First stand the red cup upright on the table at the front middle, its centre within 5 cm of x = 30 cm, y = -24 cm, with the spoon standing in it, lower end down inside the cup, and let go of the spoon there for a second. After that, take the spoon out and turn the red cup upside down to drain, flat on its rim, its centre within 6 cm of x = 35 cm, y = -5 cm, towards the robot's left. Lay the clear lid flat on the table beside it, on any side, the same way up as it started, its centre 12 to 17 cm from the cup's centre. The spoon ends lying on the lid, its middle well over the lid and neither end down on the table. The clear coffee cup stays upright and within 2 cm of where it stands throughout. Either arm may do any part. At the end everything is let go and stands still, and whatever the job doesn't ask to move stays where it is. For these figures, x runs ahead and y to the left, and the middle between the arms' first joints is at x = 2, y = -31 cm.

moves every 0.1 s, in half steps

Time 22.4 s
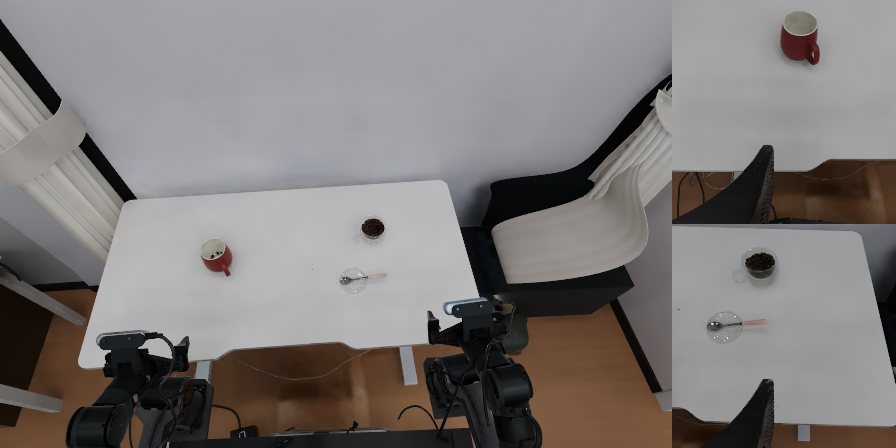C558 R562701320492563577599496514100 L407702305495566575600498507100

L501498514490500499500
L500494528480500501500
L501494552466500502500
L500490570462500502500
L501498584460500502500
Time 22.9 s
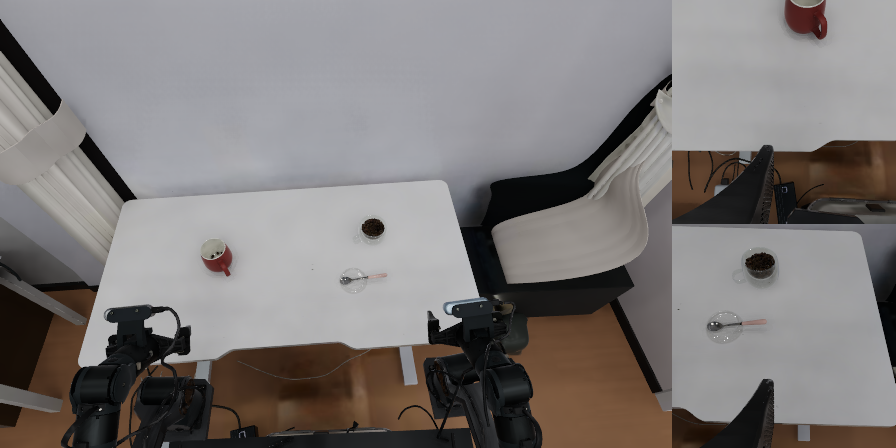C558 R562701320492563577599496514100 L407703312494580560600501508100

L502504590460500500500
L502504566474500498500
L500508566476498501500
L500512572474498500500
L500512568476498499500
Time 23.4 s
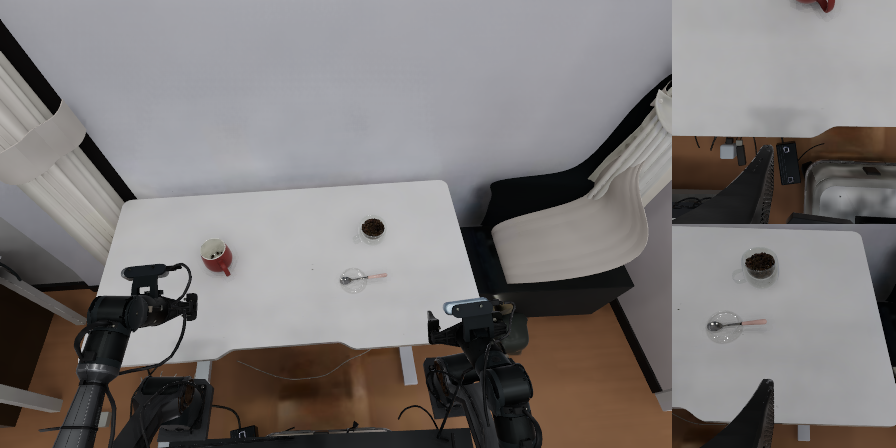C558 R562701320492563577599496514100 L407705325494592539600503509100

L499516574478498499500
L497522578478500499500
L497524582478498499500
L497530584484498499500
L497534584486498497500
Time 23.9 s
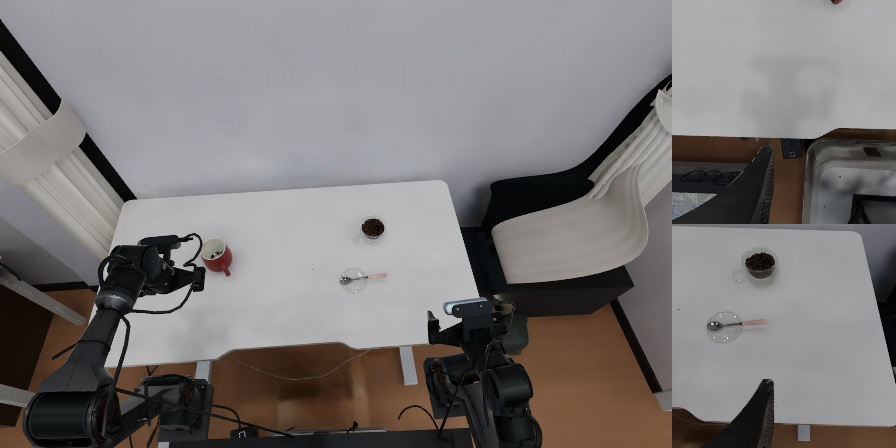C558 R562701320492563577599496514100 L406711340494597522599504509100

L497536586488498497500
L495538586490498497500
L497542586494498498500
L495544584494498498500
L495546584
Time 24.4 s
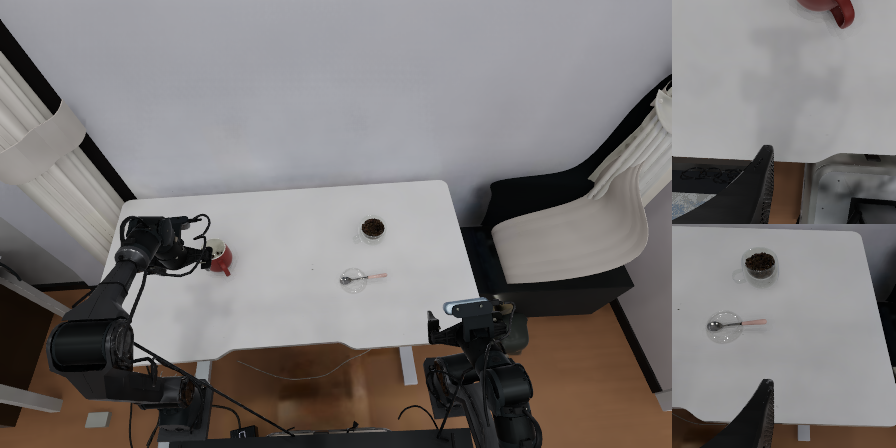C558 R562701320492563577599496514100 L404719356494599515599505511100

L495548584498498498500
L495548582498498498500
L493550580
L493552578500496498500
L491554576
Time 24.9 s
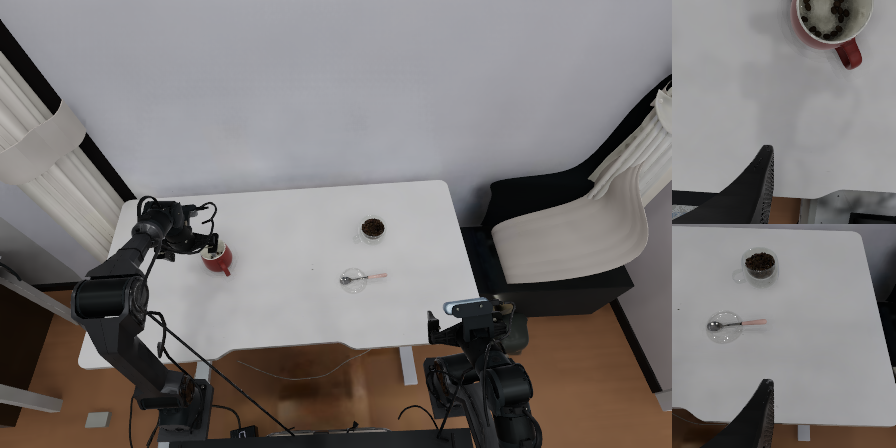C558 R562701320492563577599496514100 L402730371494599512599505512100

L491556576
L491556574502496496500
L492552568
L495540552
L497534542
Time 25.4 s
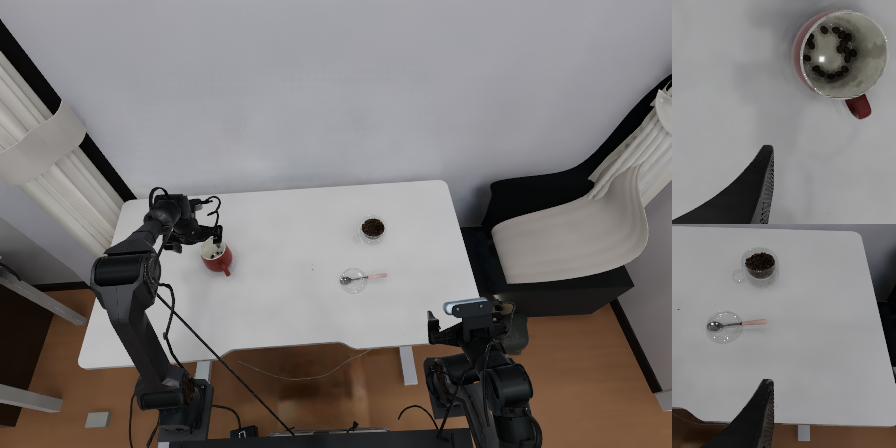C558 R562701320492563577599496514100 L400740383495599512599504514100

L498530536
L498528532504498498500
L498524528
L499520524
L499516522
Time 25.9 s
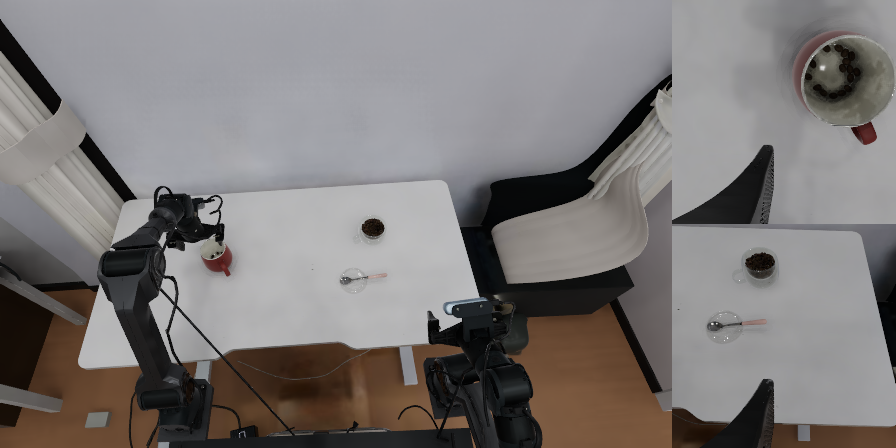C558 R562701320492563577599496514100 L399745388495599513599503514100

L499516520
L499516520
L501516518
L501512516
L501508512
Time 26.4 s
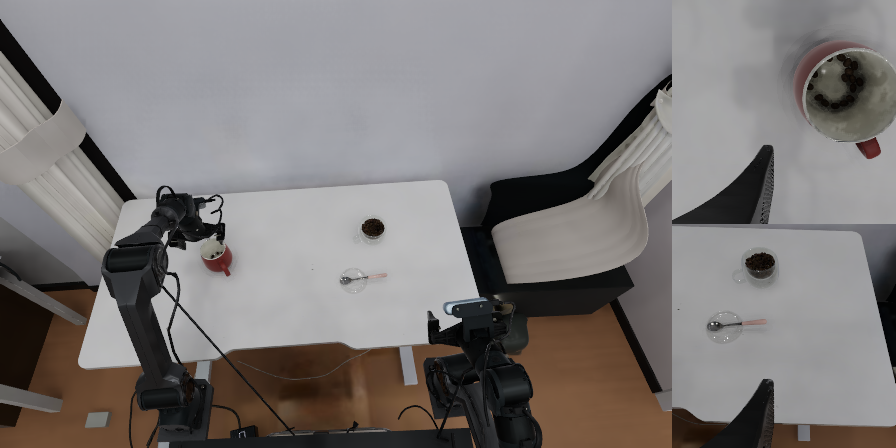C558 R562701320492563577599496514100 L399748390495599513599503514100

L502504508
L502502508
L502502506
L502502506
L502502506
L504502506
L504502506
L504502506
L504502506
L504502506
L502502506
L502502504
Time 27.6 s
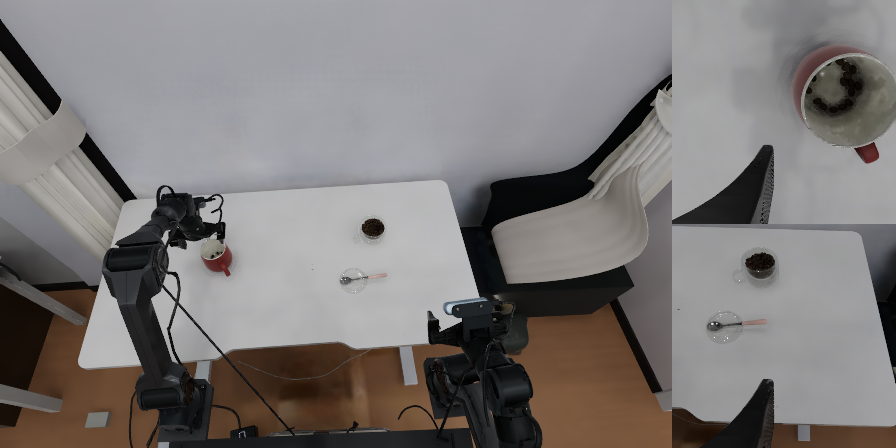C558 R562701320492563577599496514100 L399748391495599514599503515100

hold
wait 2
L504526506
L507552512
L507576514
L505586514
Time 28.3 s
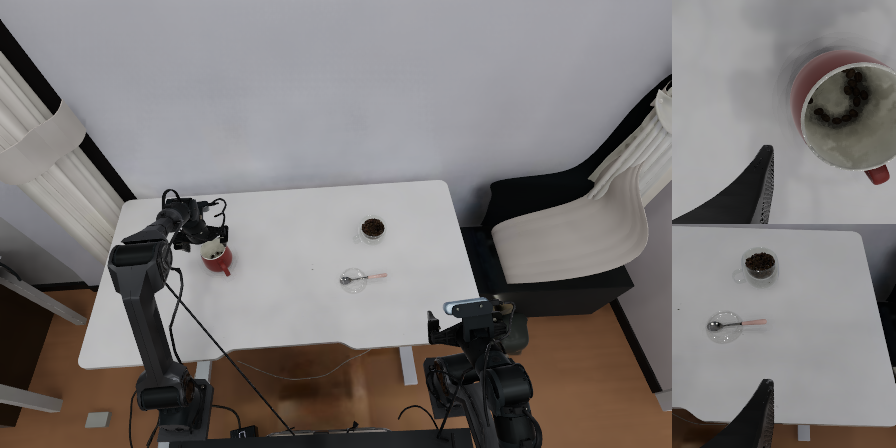C558 R562701320492563577599496514100 L399757392496599513599502515100

L505558510
L505548510
L503546510
L503546512
L503546508
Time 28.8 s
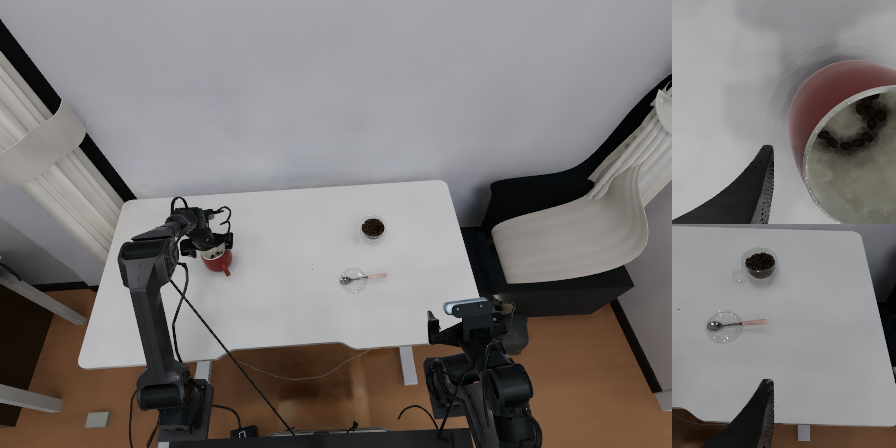C558 R562701320492563577599496514100 L399769394496599513599502515100

L502540506
L502534506
L502522506
L502510504
L502502502502500502460
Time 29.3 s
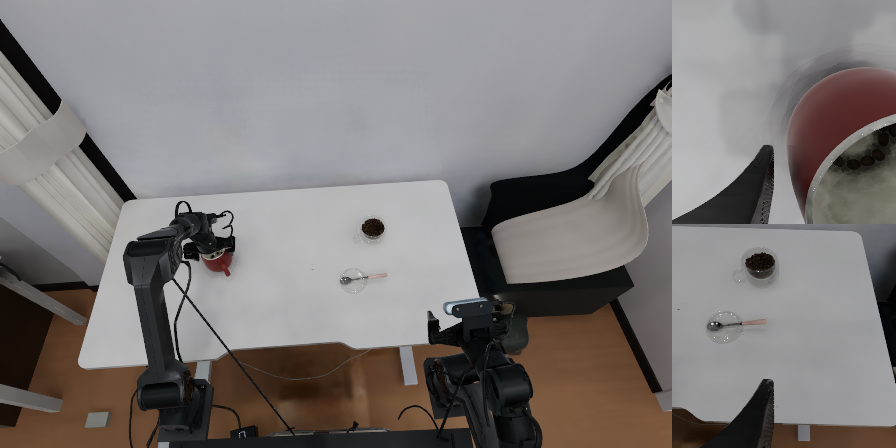C558 R562701320492563577599496514100 L399774395496599514599502515095

L502498502502500502460
L502498500502500502460
L502498500502500502460
L502498500502500502460
L502484500
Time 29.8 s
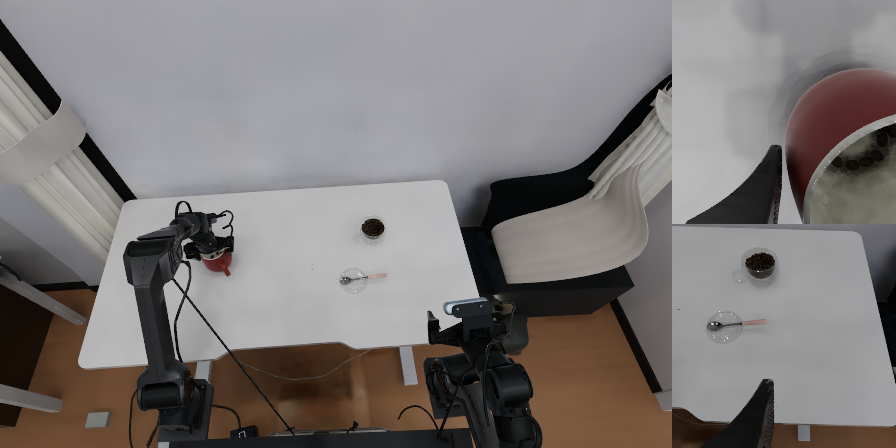C558 R562701320492563577599496514100 L399774395496599514599502516091

L502468500
L502450498
L502434498
L502440500
L504458500
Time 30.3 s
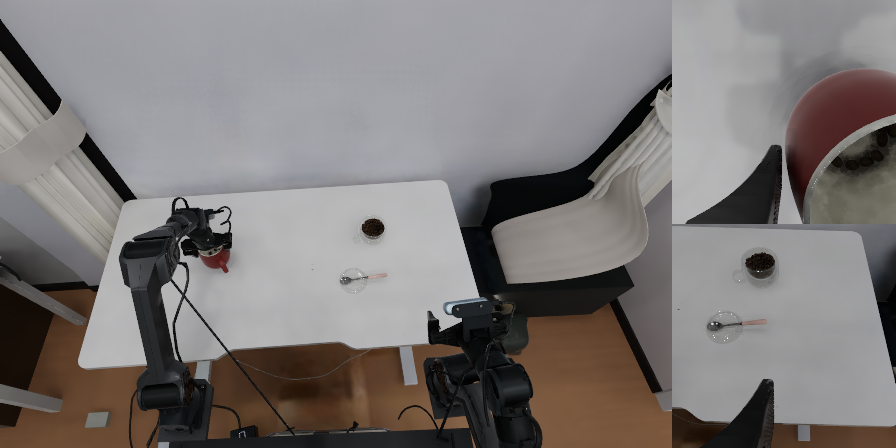C558 R562701320492563577599496514100 L399768395496599514599502516091

L504474500
L504480500
L504480500
L504480502
L504480502
L504480502
L504480502
L504480502
L504480502
L504480502
L502482502
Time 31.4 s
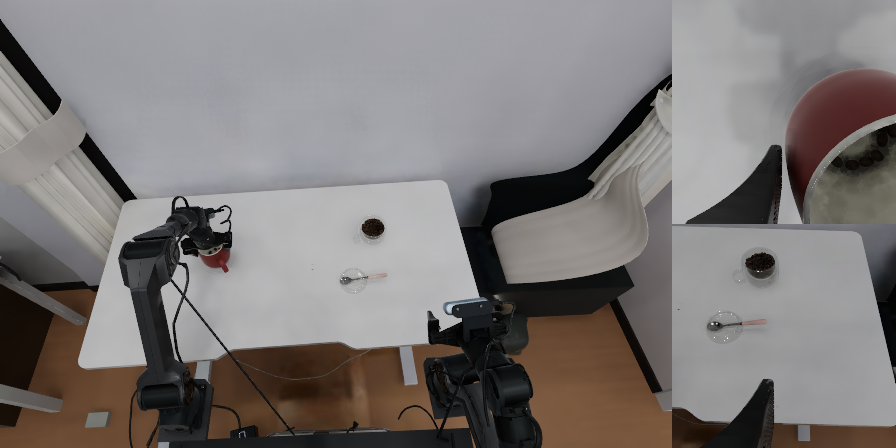C558 R562701320492563577599496514100 L400767395496599514599502515091

L500486502
L498492500
hold
hold
L525498488500504500490
L552500475500508500490
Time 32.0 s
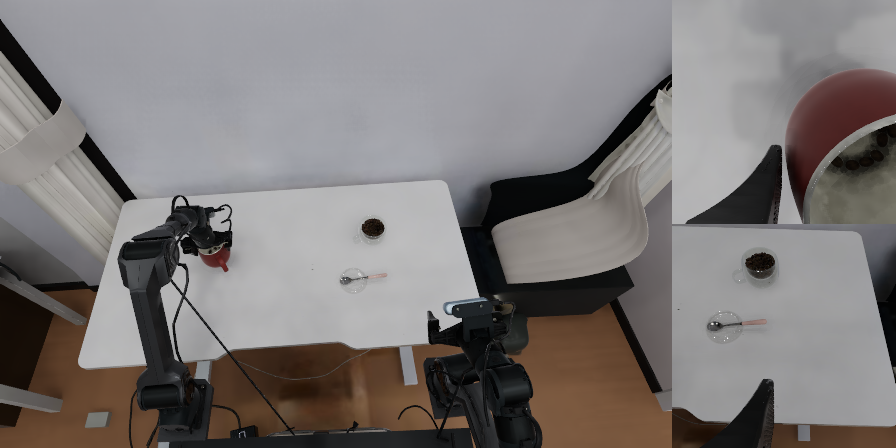C558 R562701320492563577599496514100 L401766394495599514599503514091

L572502462500512500490
L581504461500512500490
L576504465502512500490
L574504467504510500490
L574502465504510498490
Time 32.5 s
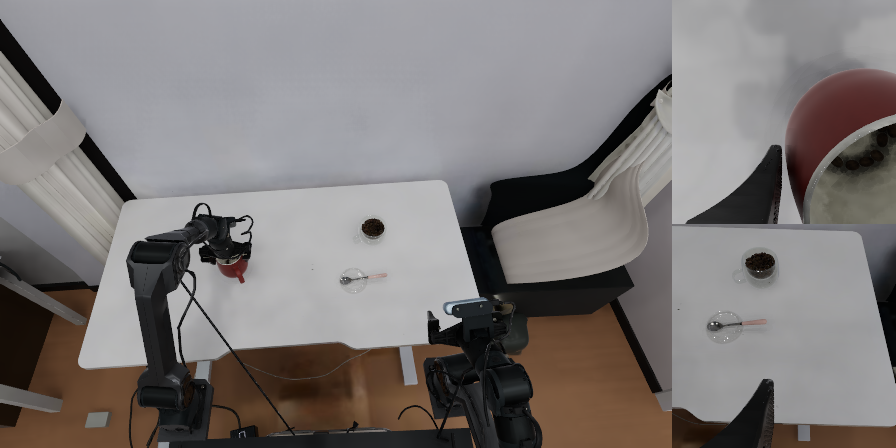C558 R562701320492563577599496514100 L417766385496599513600503506091

L574502465504510498490
L574502463504512498490
L576504463504512500490
L574504463502512500490
L575504461502512500490
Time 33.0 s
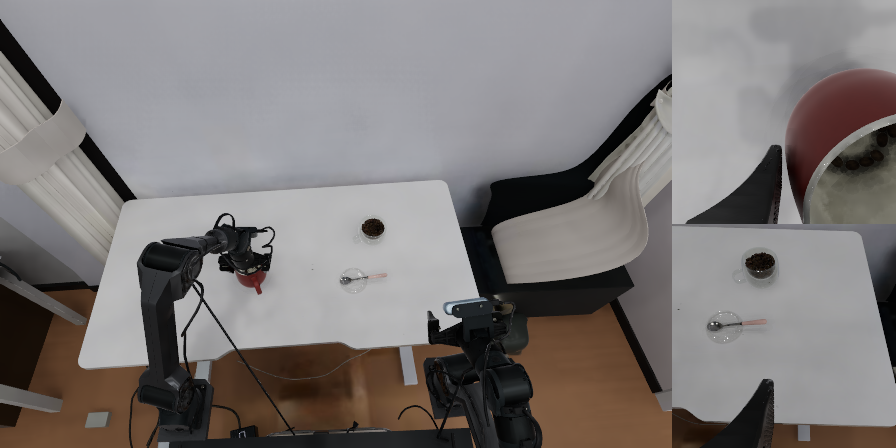C558 R562701320492563577599496514100 L432766376497599514600503497091

L577504461502512498490
L575504461502510498490
L577504461502510498490
L577504459502510498490
L575504461502512498490
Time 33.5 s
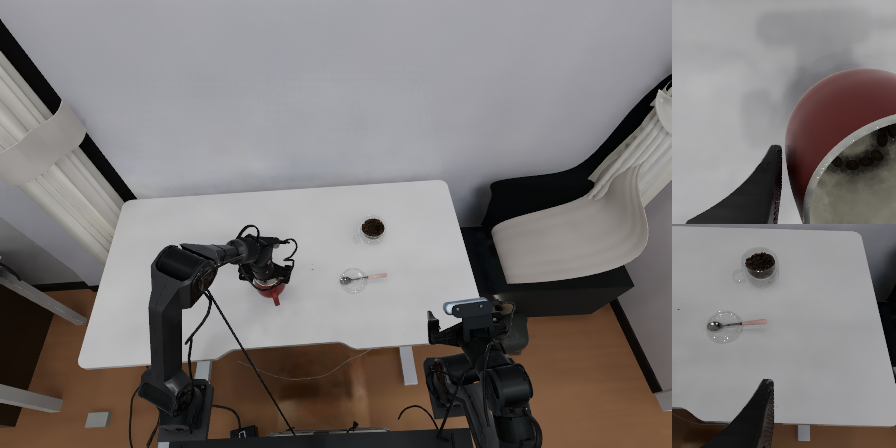C558 R562701320492563577599496514100 L448766368498599514599503489091

L575504459502512498490
L575506459502512498490
L575506459502510498490
L569510460502510498490
L558516466500508500490
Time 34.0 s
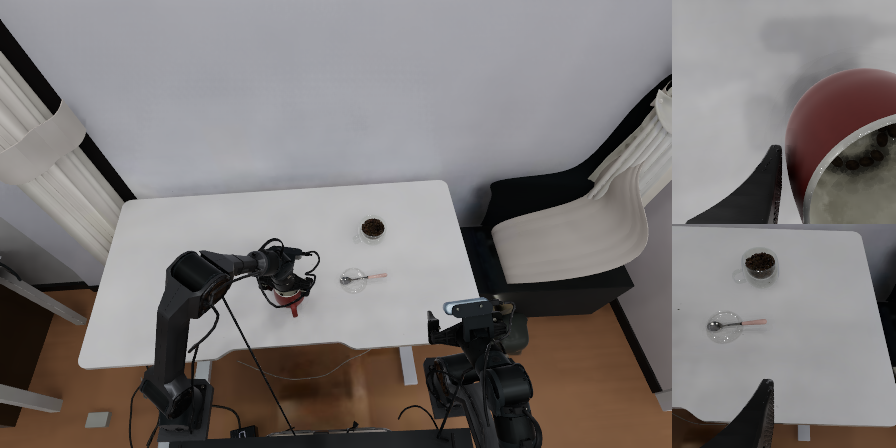C558 R562701320492563577599496514100 L462766360500599515598503481091

L546520471500508500490
L537520478
L527516488
L516520497
L510524503
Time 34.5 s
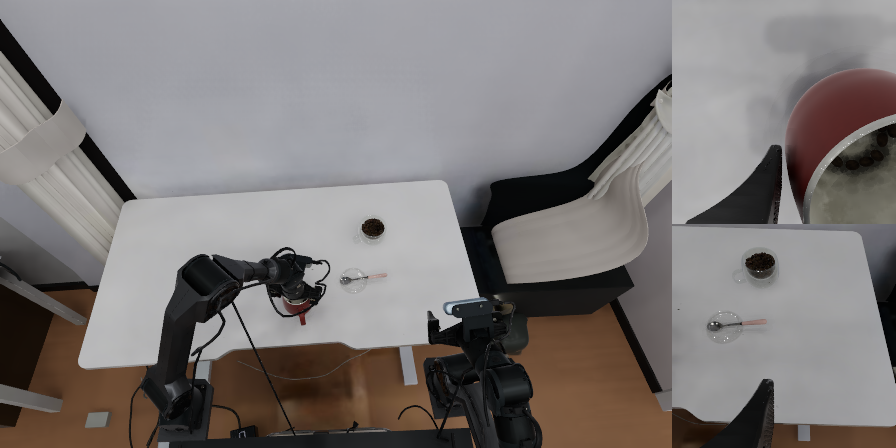C558 R562701320492563577599496514100 L468768355500599515597504478091

L508528504
L508528502
L508526502
L508524502
L508522502
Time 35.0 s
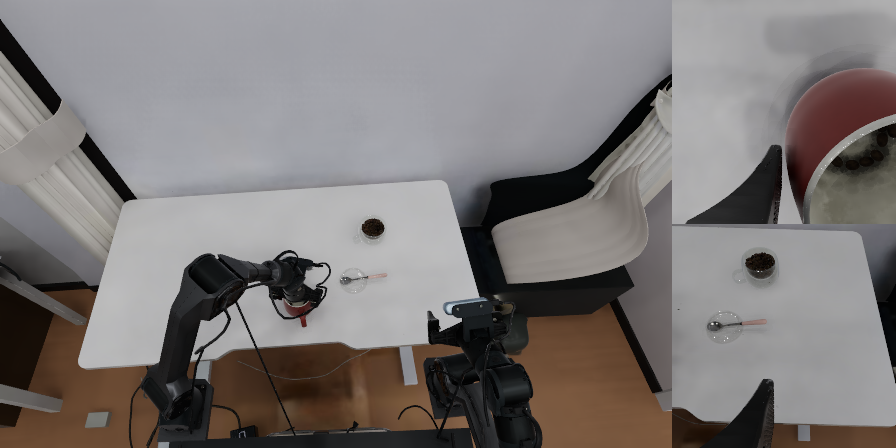C558 R562701320492563577599496514100 L468772355500599515598504478091

L506518502
L506512504
L506510504
L506508504
L506508502
L504508502
L504508502
L506508502
L504508502
L504508502
L504508502
L504508502
L504508502
L504508502
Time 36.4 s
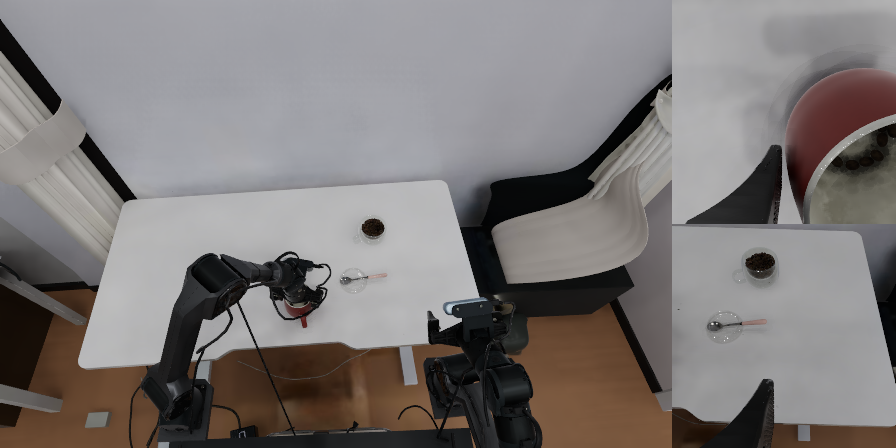C558 R562701320492563577599496514100 L469774355500599515597503478091

L504504502
hold
hold
hold
R481506509499496510500 L500502500500502500514
R463510518501492520500 L500502500500502500509
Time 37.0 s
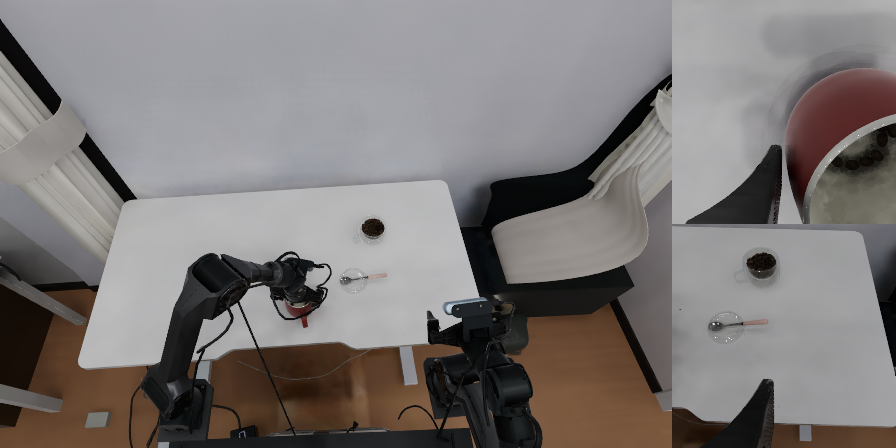C558 R561702321490563577599498514100 L469774356500599515597503478095

R440514526500490534500 L500502500500502500508
R426516530497488542500
R422518529495490546493 L496476494
R424516525493492548493 L495450492
R430516524489496547493 L489426485498498500500
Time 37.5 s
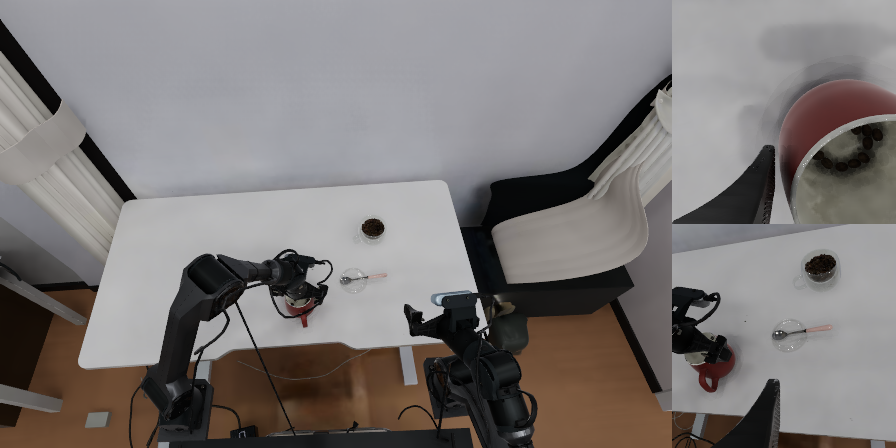C558 R547706326468559574594526521093 L471769358503598518597501477098

R435514522485498547500 L481418477494496500500
R455508515488500533500 L478444475492496502500
R461508516486502529500 L458456471488490497500
R463512516484504529500 L436460470487482491500
R467512516484504525500 L436468472487480491500
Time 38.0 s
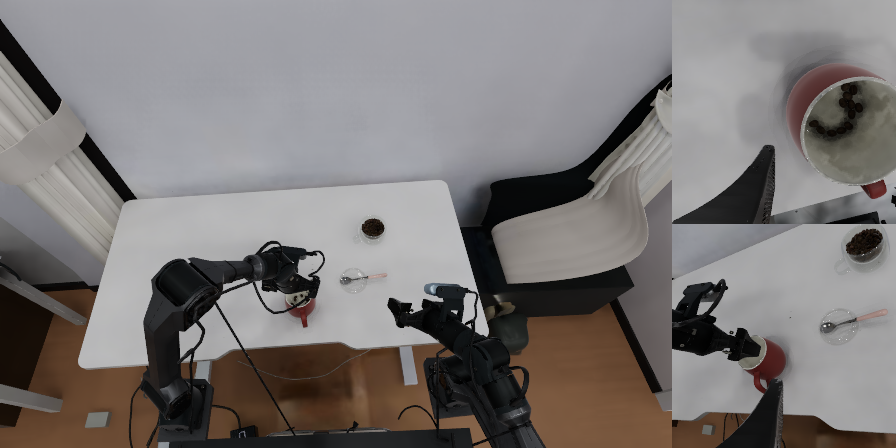C558 R538709329454557568586549516091 L466755355507598517598496482098

R467516516480508527494 L427472475487476485500
R467518520476510529494 L421476477487472481500
R473516516481510523500 L435484478489476485500
R475518518479512521500 L433486482491474483500
R477522519475516520500 L431484484493472482500
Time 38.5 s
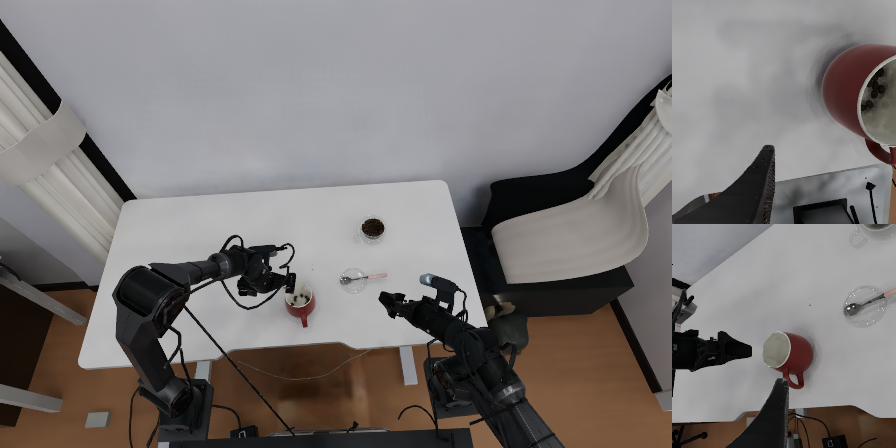C558 R532713331449559562577564503085 L453750352515598513599485499098

R479522517477514517500 L437486484493474484500
R481524521477518517495 L433482484493472482500
R482528525475520514495 L429480482491470479500
R487524523479518511500 L441484482493476482500
R486528527477522513500 L439482478491474479500
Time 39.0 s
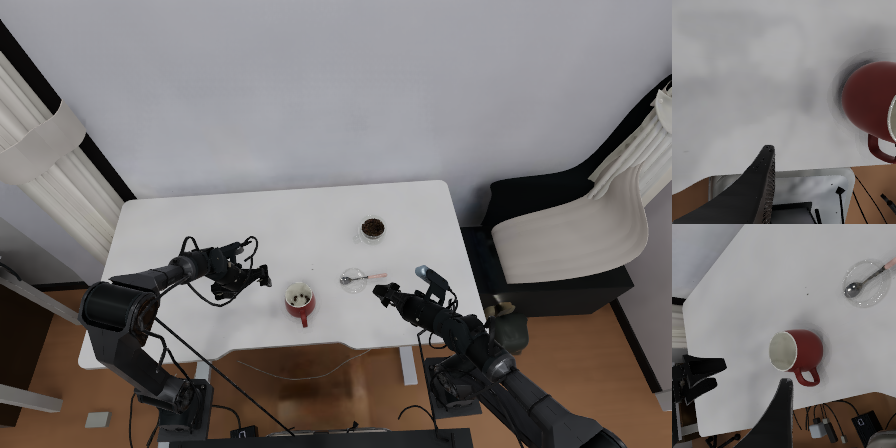C558 R529718335449564557569570482081 L439745353525595517594472518098

R486534531475526512500 L433480474490472475500
R488526525481520511500 L449486475489478479500
R490528529481524509495 L449482477491478475500
R490534535478528507495 L445478477492474473500
R492526530484524505500 L457484477493480478500
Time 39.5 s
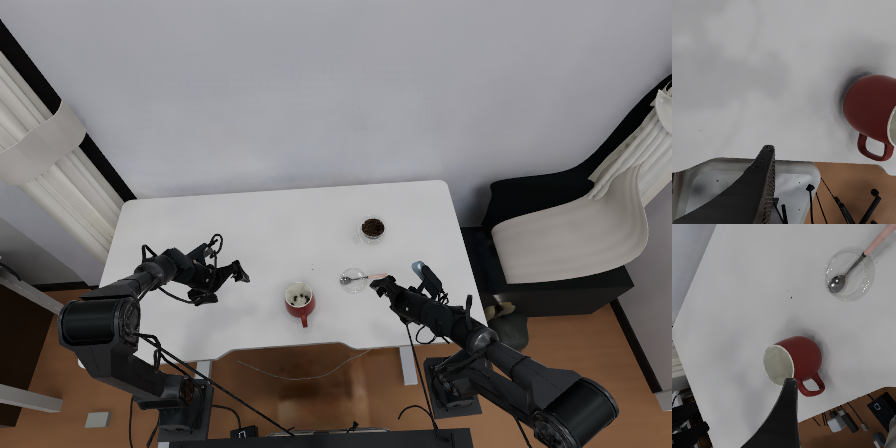C558 R527725339454571554562569462076 L428740351534592519586462534098

R494526536486528505500 L455480477491478475500
R493534542484532503500 L449476477492474473500
R494528536488524499500 L459480479491478477500
R493534542488528497500 L459476479495478476500
R493544546486534497500 L457470479498478472500
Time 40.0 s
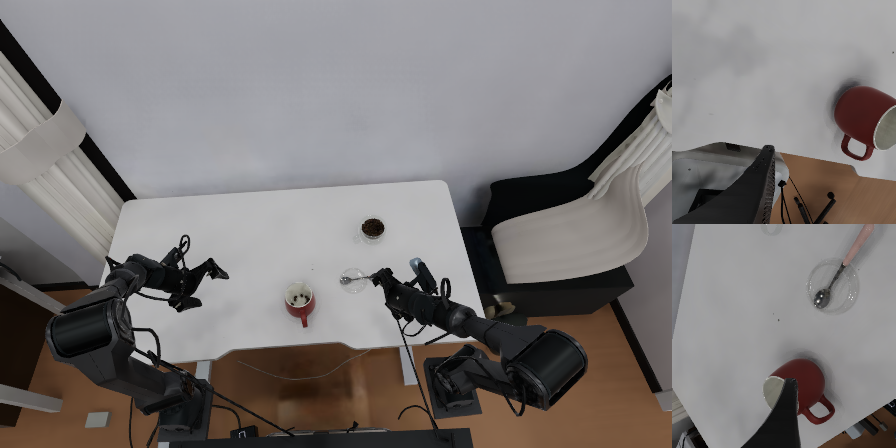C558 R526733346464577553550564441076 L415736349542587524572452550098

R494552558488544493495 L469474484499484476500
R496560564489546489495 L491484487501492484500
R501540546495532490500 L506492494501498490500
R501544544499530490500 L508494495500500492500
R497552546499532488500 L510496495498500492500
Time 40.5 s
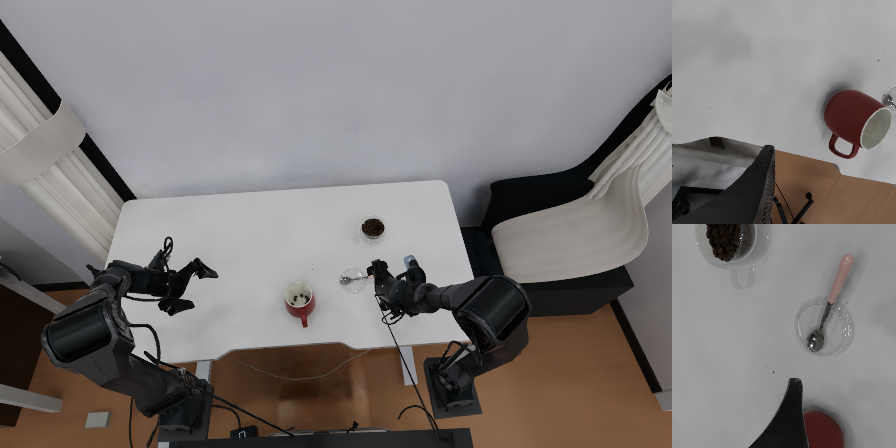C558 R525744356484583554537556426072 L412734348546585527567447553098

R498544540498528492500 L508496495498500494500
R500544538502528492500 L508496495498498494500
R502546534503526490500 L508496495498498494500
R500546532503526490500 L508496495498498494500
R500534526502520492500 L508498495498498494500
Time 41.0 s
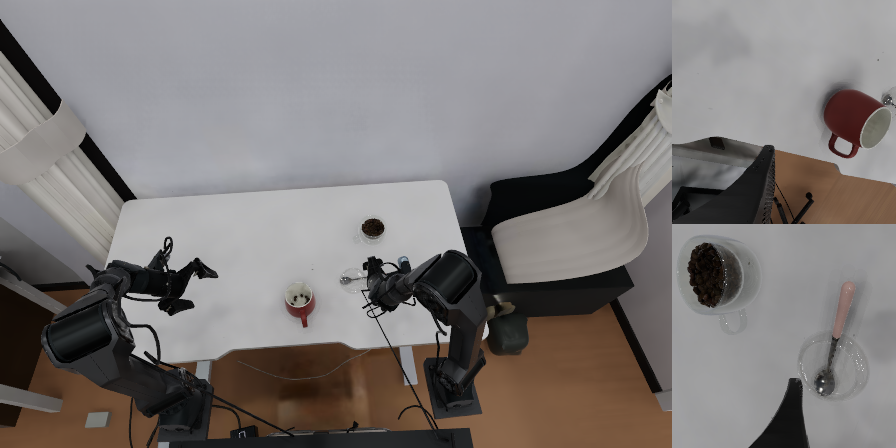C558 R525753363500583556526554420072 L412733348546585527567447553098

R503530518502516492500 L510498495498500494500
R503528514502514492500 L508498495498500494500
R503526512504512492500 L508498493498500494500
R503520510504512494500 L508498495498500494500
R503518508502510496500 L506500494498500494500
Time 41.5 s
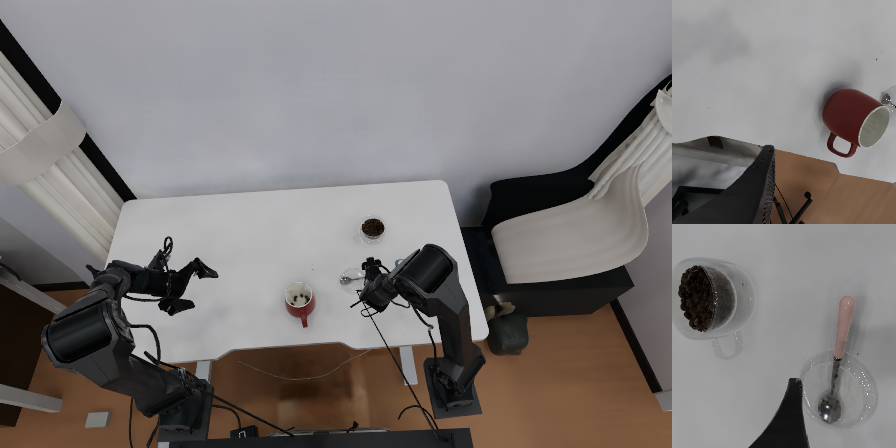C558 R526758365509582557522554419072 L412733348546584527566447553098

R502516508502508496500 L506500494
R502518508502508496500 L506500494
R502518508502508494500 L508500495
R502512506502506496500 L506500494
R502506502 L506500494
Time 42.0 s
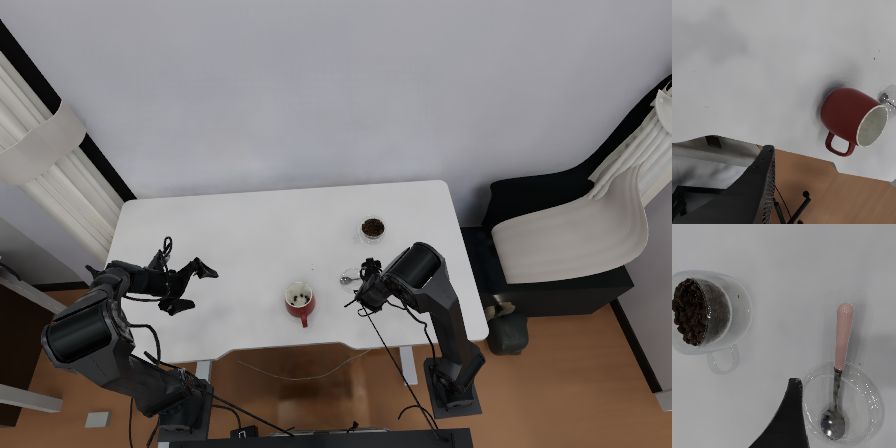C558 R526762366514581557518554418072 L412733348547584527566446553098

L506502494
L506502494
L504502494
L504502494
L504502494
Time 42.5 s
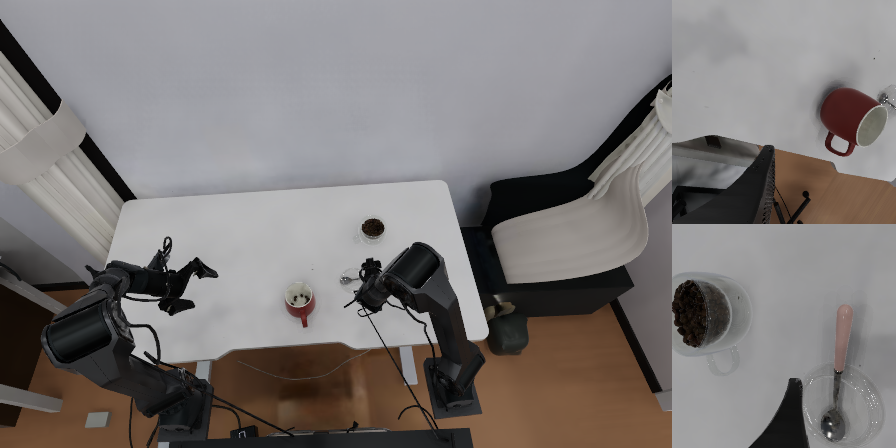C558 R526762366515581557518555418072 L412733348547584527566446553098

L506502494
L506502494
L504502494
L504502494
L504502494
L504502496
R505516514500500500479 L504502496
R510534525500500500479 L504502496
R516554537500500500475 L504502496
